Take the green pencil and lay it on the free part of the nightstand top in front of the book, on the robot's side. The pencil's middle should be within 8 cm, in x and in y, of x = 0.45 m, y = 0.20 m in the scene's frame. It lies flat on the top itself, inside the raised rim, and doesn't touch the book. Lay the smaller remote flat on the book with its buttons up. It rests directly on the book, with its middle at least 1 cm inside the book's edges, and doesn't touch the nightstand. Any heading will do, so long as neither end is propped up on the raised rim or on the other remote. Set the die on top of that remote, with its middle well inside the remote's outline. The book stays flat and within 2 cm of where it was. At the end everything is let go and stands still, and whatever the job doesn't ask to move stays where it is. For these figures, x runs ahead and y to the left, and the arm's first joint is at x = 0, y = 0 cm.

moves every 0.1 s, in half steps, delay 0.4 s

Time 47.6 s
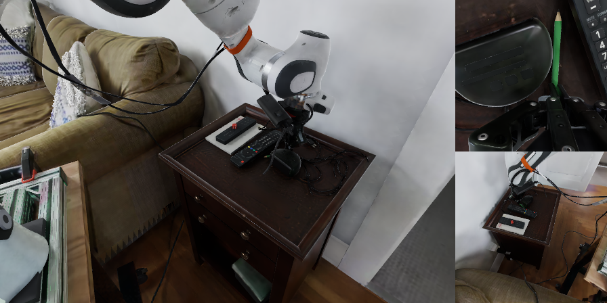C540 R549633403499600499473500596006e470503344

R485438487
R485428487
R489444490
R491464491
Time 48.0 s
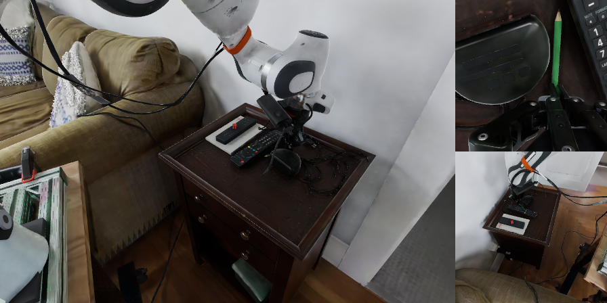C540 R549632404500600500473500596006e469502344

R491484491
R489492490
R489492490
R489492490
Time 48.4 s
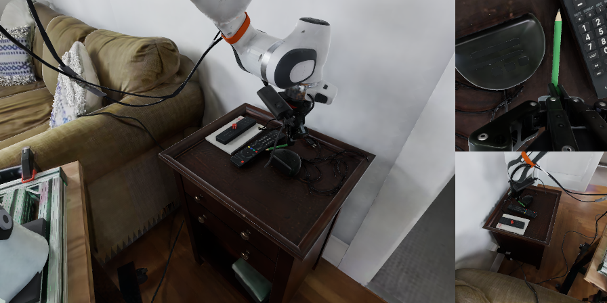C540 R550625405501600501473499596006e468498343

R489492490
R489492492
R492492493
R495492494
R496492495
R496494497
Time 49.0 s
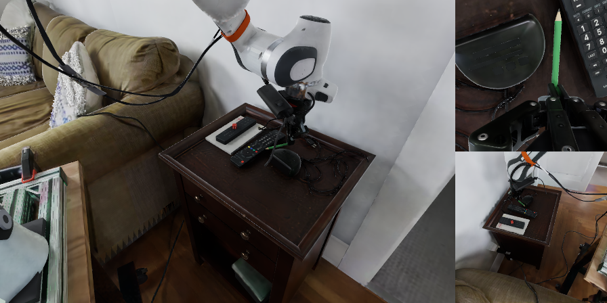C540 R550625404500600500472500596006e468497343

R497498499
hold
hold
hold
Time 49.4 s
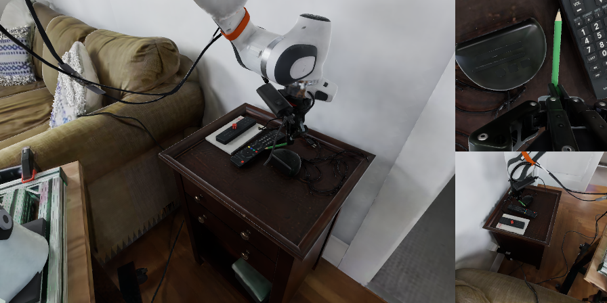C540 R549624403500600500472500596006e468496343

hold
hold
hold
R495488498
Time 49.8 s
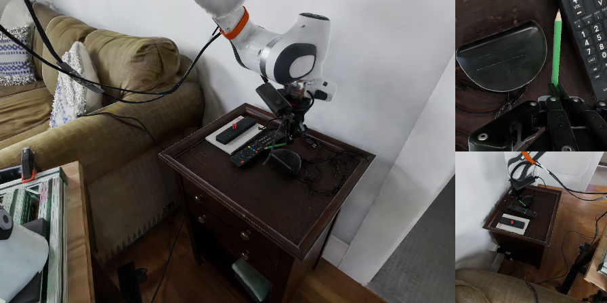C540 R549624403500600499473501596006e467495343

R489474496
R463464491502502499494
R438458490
R414464488
R400472490501502497494
R400480490
R399486488501504497494
R400490486
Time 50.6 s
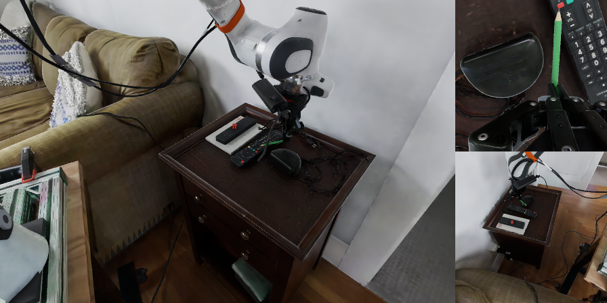C540 R544620402499600499474500596006e465490342

R400490486
R426492489
R427492491
R423494492505502496494
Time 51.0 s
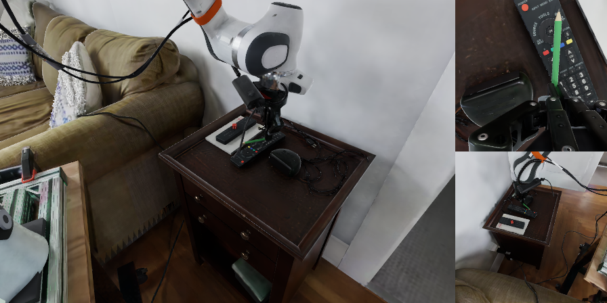C540 R530618402499600498475501597006e459481342

R412498493505502496494
R432498497
R428500499
R424502499
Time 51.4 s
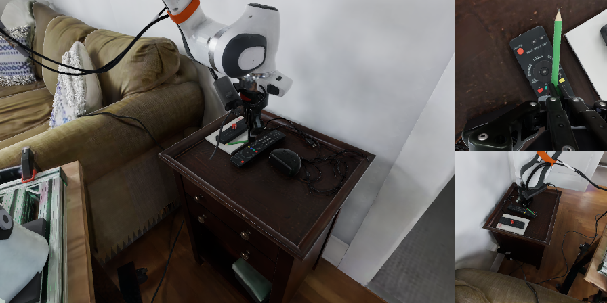C540 R517618400498600498476502597006e454474341

R420506499
R416516500505502496494
R419522501
R442516503
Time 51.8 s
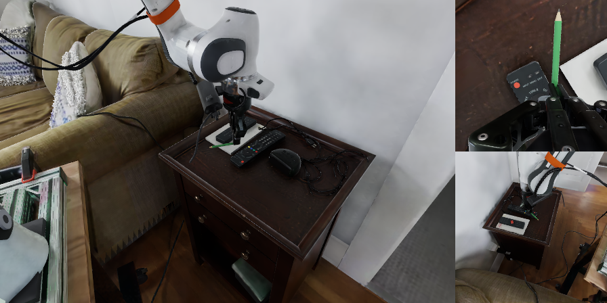C540 R506619399499600498477502597006e450470341

R460520504504502498494
R471524505
R486518509
R493528514505500496494
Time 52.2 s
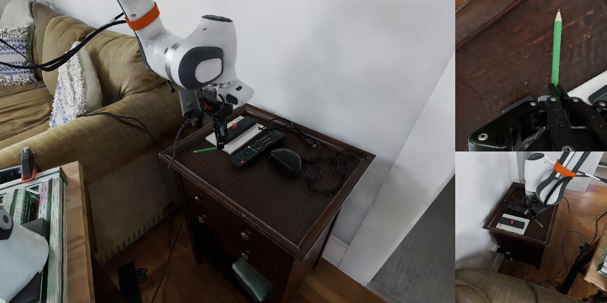C540 R494622397499600498479502598006e446468342

R501534520505500496494
R503534521
R506536522
R511534523
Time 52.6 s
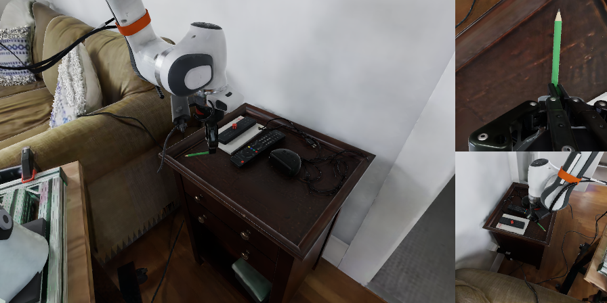C540 R488625396498600498480502598006e445469343

R515532526
R516532530
R517532532
R517528532
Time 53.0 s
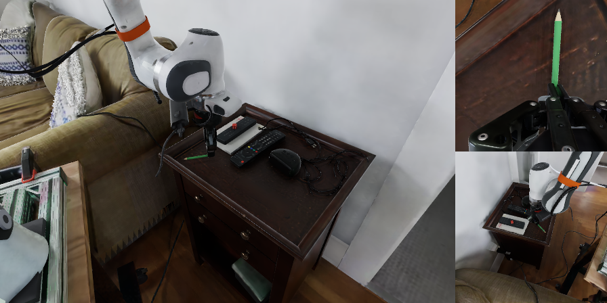C540 R488628396499600498481502598006e446470345

R513520527
R509514523
R509510523505498497520
R509510523505498497520
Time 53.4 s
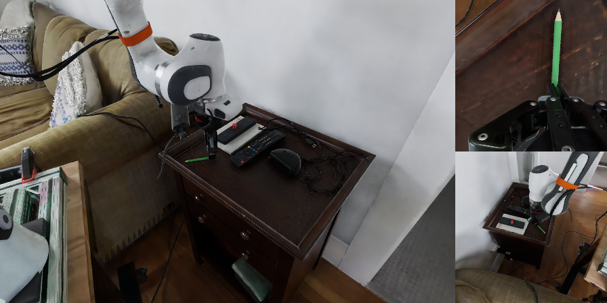C540 R488631396499600498481502598006e447472346

R509510523505498497519
R508510521505498497509
R508510521
R505510520
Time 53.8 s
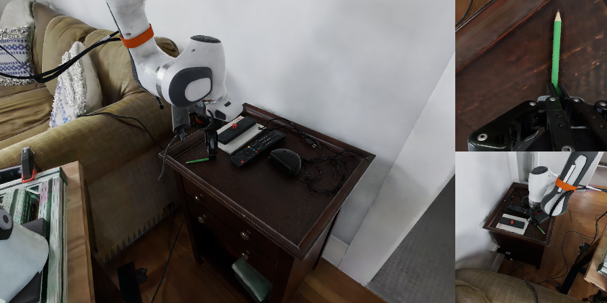C540 R488631396499600498481502598012e447473346

R503508516
R502506513
R502502508
hold
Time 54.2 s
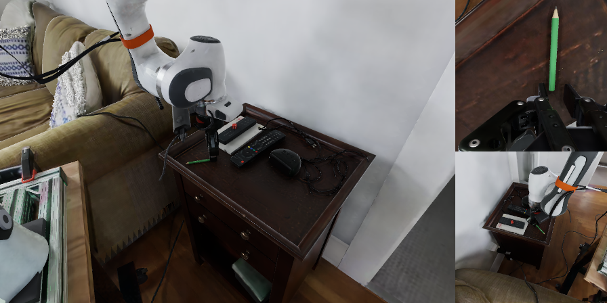C540 R489632397500600499481501598026e448473347

hold
hold
hold
hold
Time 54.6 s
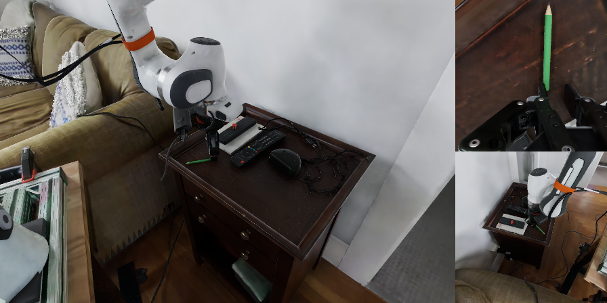C540 R489633399500600500481500598026e448474347

hold
hold
hold
hold
hold
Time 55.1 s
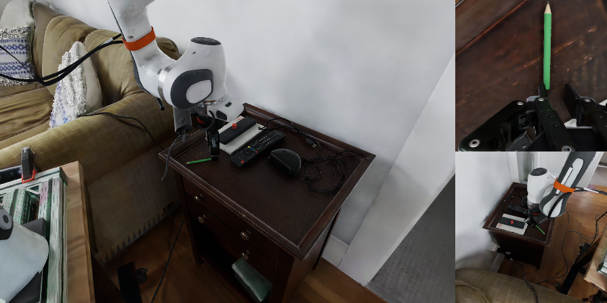C540 R489633399500600500480500598026e448474347

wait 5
R495486494
R494472492
R490446489
R489422485
R485400483
R484386481
R480390476
R476398474
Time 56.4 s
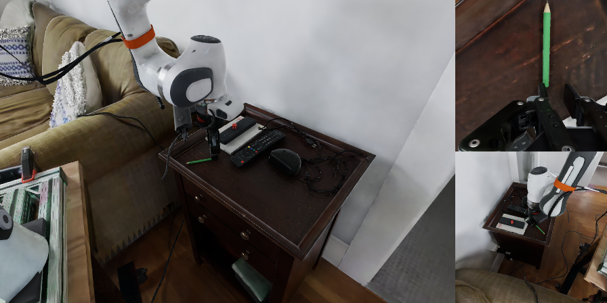C540 R490630400501600501480499598026e447472345

R472414469
R468428466
R471446467
R473456471
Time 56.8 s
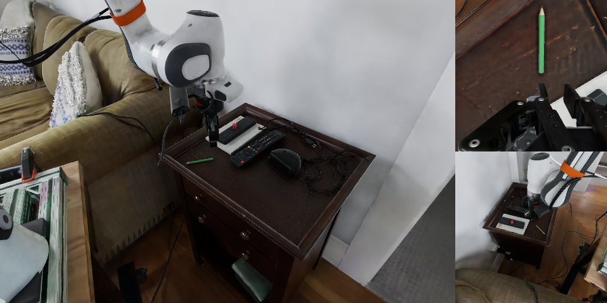C540 R489616399501600501480499598026e441463340

R480470476
R485480483
R490486487
R490490489
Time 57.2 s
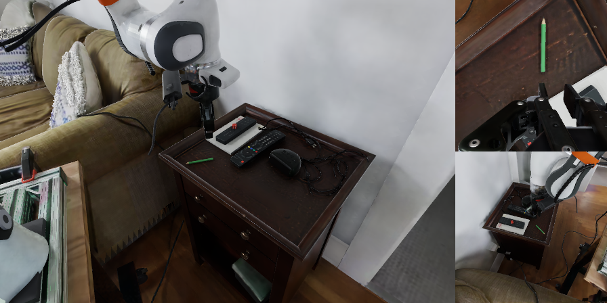C540 R487608397501600501480499598026e437458335

R491490491
R491490491
R492490493
R496490495
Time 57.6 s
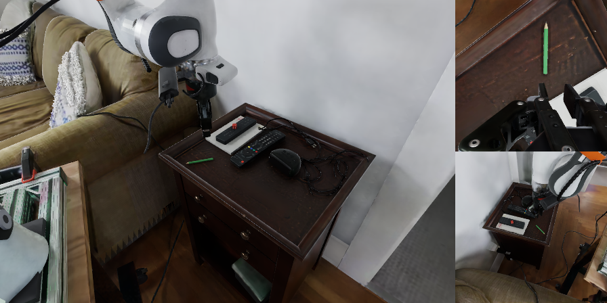C540 R486606395501600501480499598026e435456333

R498494496
hold
hold
hold
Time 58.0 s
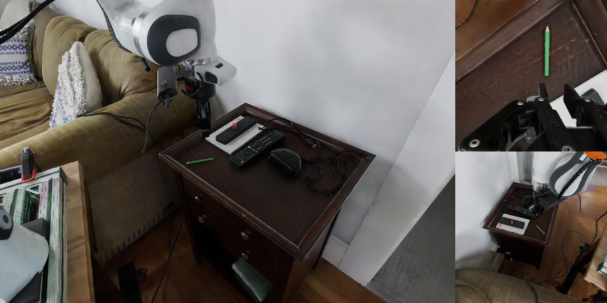C540 R485605394500600500480500598026e434456332

hold
hold
hold
hold
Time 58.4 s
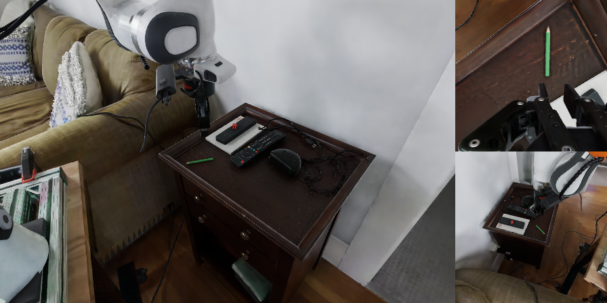C540 R485605394500600500480500598026e434455332

hold
hold
hold
hold
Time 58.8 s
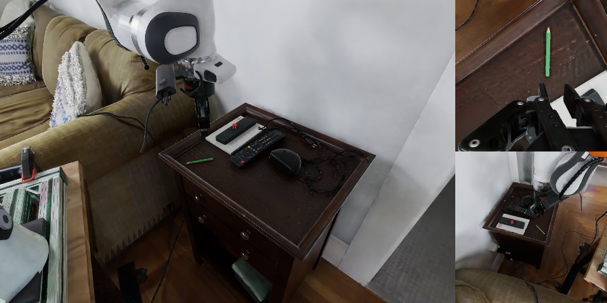C540 R485605394500600500480500598026e434455332

hold
hold
hold
hold
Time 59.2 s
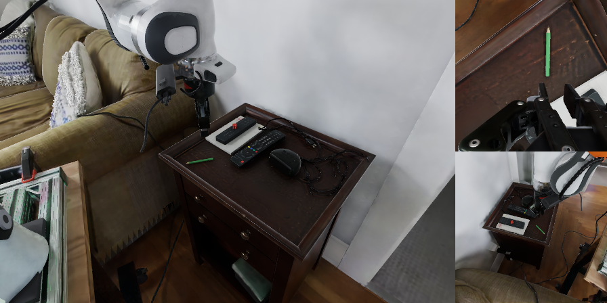C540 R485605394500600500480500598026e434455332

hold
hold
hold
hold
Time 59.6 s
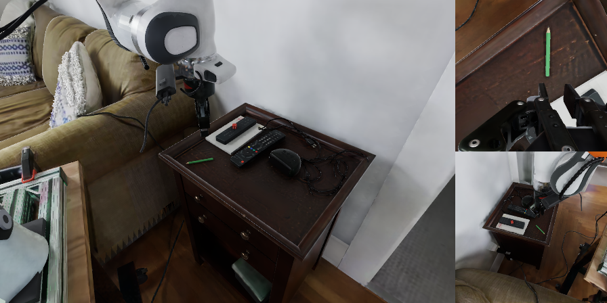C540 R485605394500600500480500598026e434455332

done
